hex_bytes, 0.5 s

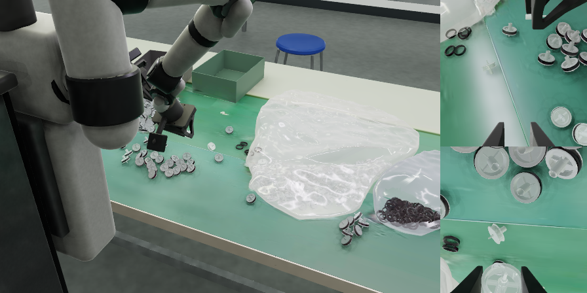R -87 603 972, 33 87 36, -86 12 50, 21. L -190 552 1086, 71 50 -49, -66 25 -70, 14. Camera 692, 0 55 83, 100 0 0

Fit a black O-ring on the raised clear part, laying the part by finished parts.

6F799777F66A74F3E1D498057FE81E8027FE7F4D50
